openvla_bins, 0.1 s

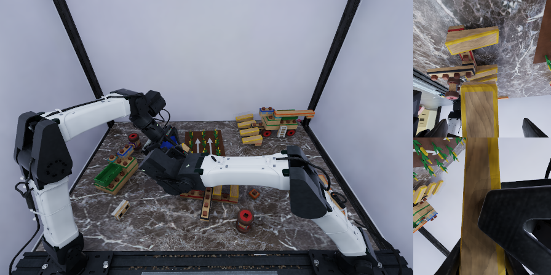R -80 43 651, 2 -42 91, -77 -58 -26, 31. L -114 56 680, 57 69 44, 23 -65 73, 72. Camera 660, -1 -76 -65

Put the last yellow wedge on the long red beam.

127 127 128 128 127 129 0 128 128 128 128 128 128 195
